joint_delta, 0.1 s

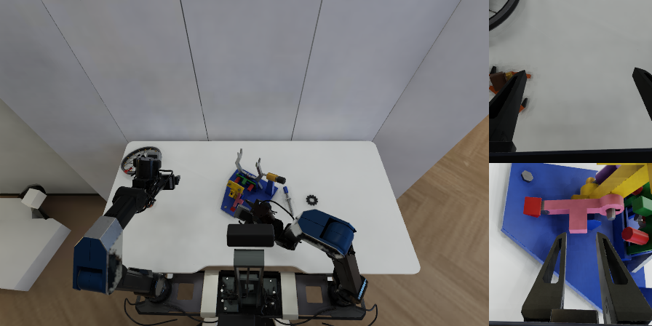R joints 57 116 -36 -51 -16 -30, 285 17 53, 71 54 -46, 69 -43 58, 26. L joints -7 84 -60 21 5 -6, 331 307 174, 70 0 -71, 1 -100 1, 95. Camera -139 4 951, 57 2 -82, 2 -100 -1

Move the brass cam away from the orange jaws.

R503489506507498506501 L500500500500500500502
